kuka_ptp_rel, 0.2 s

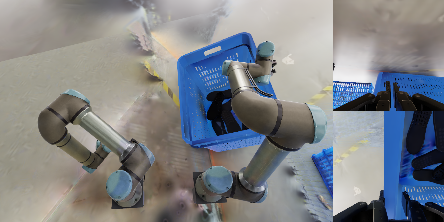R joints -104 -107 -98 -38 71 -22, 607 -610 621, 33 -42 -84, 2 90 -44, 31. L joints -37 -154 -131 -40 54 155, 332 175 163, 8 -88 -47, 99 12 -4, 7. Camera -154 12 1458, 52 -2 -85, -5 -100 -1

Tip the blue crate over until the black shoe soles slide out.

R: PTP_REL {A1 3.29, A2 1.97, A3 -1.64, A4 -1.09, A5 -3.00, A6 2.45}
R: GRIP(31.5)
L: PTP_REL {A1 0.19, A2 -0.97, A3 0.47, A4 0.00, A5 0.29, A6 1.06}
L: GRIP(1.9)
